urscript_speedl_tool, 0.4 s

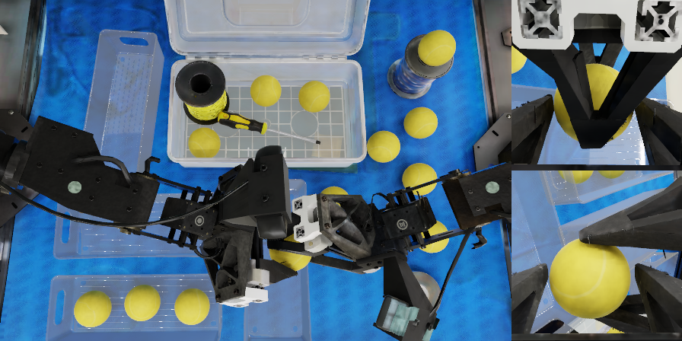R 47 498 3, -74 64 -21, -68 -70 22, 60. L 41 496 5, 73 65 -20, 2 -32 -95, 53. Camera 678, 0 98 20, 100 0 0

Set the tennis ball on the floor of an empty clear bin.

speedl(in_tool([-0.024, -0.029, -0.069, 0.10, -0.05, -0.06]), a=5) # right
rq_move(0) # right
speedl(in_tool([-0.123, -0.007, -0.076, -0.01, -0.14, 0.82]), a=5) # left
rq_move(62) # left
